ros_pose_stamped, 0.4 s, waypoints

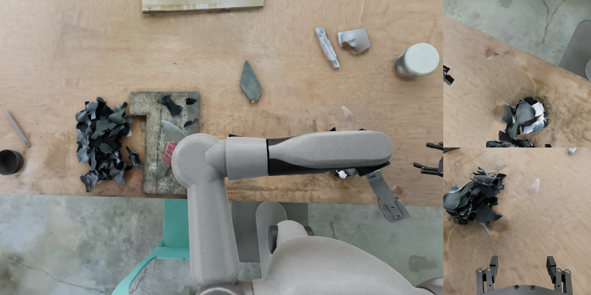R 299 -402 134, 39 58 -71, 82 -57 -3, 69. L 282 -163 176, -11 -41 -90, -47 82 -32, 69. Camera 301 192 855, 4 8 -100, -1 -100 -8
right_pose: {position: {x: 0.2987, y: -0.4020, z: 0.1340}, orientation: {x: -0.824, y: -0.423, z: -0.329, w: 0.185}}
right_gripper: {position: 0.0694}
left_pose: {position: {x: 0.2820, y: -0.1629, z: 0.1764}, orientation: {x: 0.227, y: -0.949, z: 0.193, w: 0.104}}
left_gripper: {position: 0.0694}

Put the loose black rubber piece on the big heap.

right_pose: {position: {x: 0.2988, y: -0.4019, z: 0.1340}, orientation: {x: -0.824, y: -0.423, z: -0.329, w: 0.185}}
left_pose: {position: {x: 0.2851, y: -0.1849, z: 0.1547}, orientation: {x: 0.043, y: -0.993, z: 0.108, w: -0.014}}
